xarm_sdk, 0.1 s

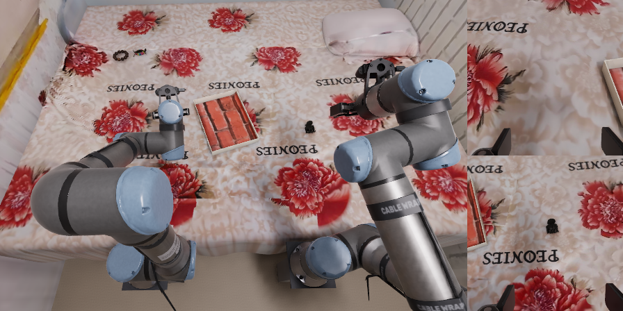R 375 -373 417, 46 -3 -89, -2 -100 2, 88. L 582 242 173, 59 24 -77, 23 -97 -13, 87. Camera -85 -23 999, 49 0 -87, -1 -100 -1
right.set_servo_cartesian([374.7, -373.1, 416.7, 178.7, -27.6, -0.4])
right.set_gripper_position(850)
left.set_servo_cartesian([581.5, 242.4, 173.5, -170.7, -38.5, 7.3])
left.set_gripper_position(847)

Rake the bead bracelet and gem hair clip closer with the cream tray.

left.set_servo_cartesian([566.2, 159.3, 110.6, -174.7, -46.1, 12.9])
